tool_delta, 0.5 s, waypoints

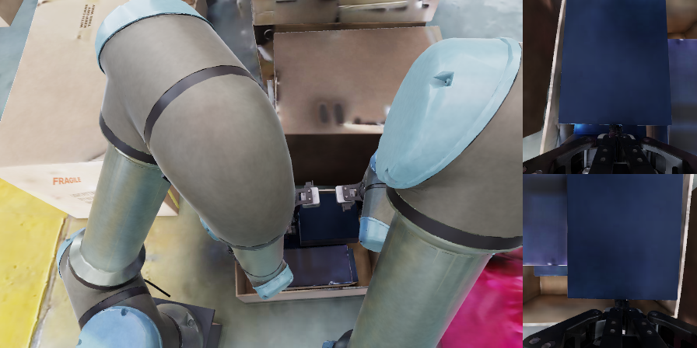R 189 888 274, -1 100 0, -4 0 100, 2. L 8 892 268, 19 98 0, 4 0 -100, 0. Camera 1058, -9 91 41, 100 9 0

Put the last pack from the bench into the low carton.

R501500527500501500501 L498499526500501500500
